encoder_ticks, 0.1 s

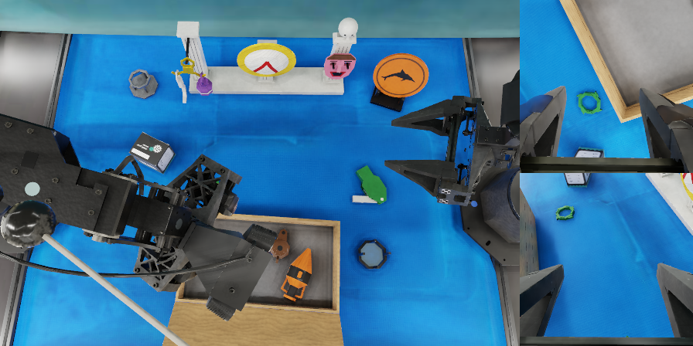R joints -10 -51 75 46 -5 -37, 61 -200 182, 23 90 -36, 95 -29 -13, 66. L joints -13 -1 11 7 63 16, -71 58 201, 4 -31 -95, -86 48 -20, 51. Camera -137 -2 687, 28 1 -96, 2 -100 -1
1930,1468,2907,2573,1997,1629,66,1901,2040,2175,2126,2761,2224,51

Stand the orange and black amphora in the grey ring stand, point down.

1916,1369,2849,2358,2247,1683,67,1892,2133,2053,2107,2841,2434,50
